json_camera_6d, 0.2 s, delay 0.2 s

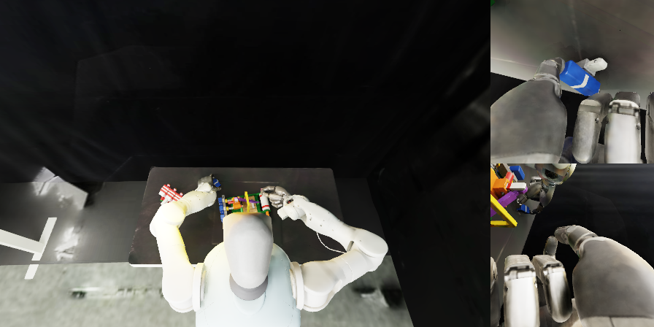R 82 148 1255, -97 -3 25, -25 14 -96, 3, tips -31 -90 195, -29 -97 195, -18 -76 102, 2 -77 94, 20 -85 82. L -183 130 1506, 26 33 91, -59 -69 42, 58, tips -54 67 199, -54 137 199, -20 77 100, 0 79 94, 18 86 83. Camera 1366, 1 -54 -84
{"right": {"position": [0.082, 0.148, 1.255], "rotation": [0.009, 0.989, 0.147, -0.248, 0.145, -0.958], "gripper": 0.003, "thumb": [-0.031, -0.090, 0.195], "index": [-0.029, -0.097, 0.195], "middle": [-0.018, -0.076, 0.102], "ring": [0.002, -0.077, 0.094], "little": [0.020, -0.085, 0.082]}, "left": {"position": [-0.183, 0.130, 1.506], "rotation": [-0.760, 0.650, -0.012, -0.594, -0.687, 0.419], "gripper": 0.058, "thumb": [-0.054, 0.067, 0.199], "index": [-0.054, 0.137, 0.199], "middle": [-0.020, 0.077, 0.100], "ring": [0.000, 0.079, 0.094], "little": [0.018, 0.086, 0.083]}}

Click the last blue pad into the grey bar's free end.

{"right": {"position": [0.036, 0.187, 1.232], "rotation": [-0.082, 0.928, -0.362, 0.095, -0.355, -0.930], "gripper": 0.000, "thumb": [-0.029, -0.094, 0.192], "index": [-0.028, -0.096, 0.194], "middle": [-0.018, -0.076, 0.102], "ring": [0.002, -0.078, 0.094], "little": [0.020, -0.085, 0.082]}, "left": {"position": [-0.181, 0.108, 1.473], "rotation": [-0.686, 0.727, -0.001, -0.637, -0.601, 0.482], "gripper": 0.014, "thumb": [-0.054, 0.067, 0.199], "index": [-0.054, 0.137, 0.199], "middle": [-0.021, 0.077, 0.100], "ring": [0.000, 0.079, 0.094], "little": [0.018, 0.086, 0.083]}}
